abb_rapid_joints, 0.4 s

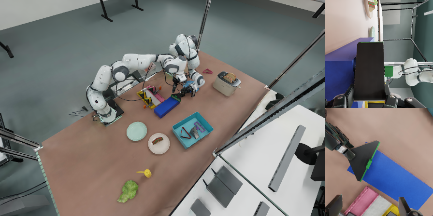R joints 79 39 -24 -68 14 98 23, 319 103 239, -5 -12 -99, 56 -83 7, 84. L joints -50 41 36 -139 -103 73 81, 332 182 93, -18 -98 -9, -2 -8 100, 44. Camera 871 -572 1204, -40 38 -83, 68 73 0
T_ROB_R: MoveAbsJ [78.9,39.3,-23.9,-68.0,13.9,97.7,23.2], vmax, fine, tool0;
T_ROB_R: g_MoveTo 83.5;
T_ROB_L: MoveAbsJ [-50.3,40.9,36.1,-139.0,-103.3,73.3,81.0], vmax, fine, tool0;
T_ROB_L: g_MoveTo 44.2;

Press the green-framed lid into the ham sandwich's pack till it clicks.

T_ROB_R: MoveAbsJ [82.1,42.6,-25.8,-70.2,18.1,107.7,40.3], vmax, fine, tool0;
T_ROB_R: g_MoveTo 83.9;
T_ROB_L: MoveAbsJ [-48.9,42.6,35.2,-138.1,-102.7,70.9,81.8], vmax, fine, tool0;
T_ROB_L: g_MoveTo 4.1;
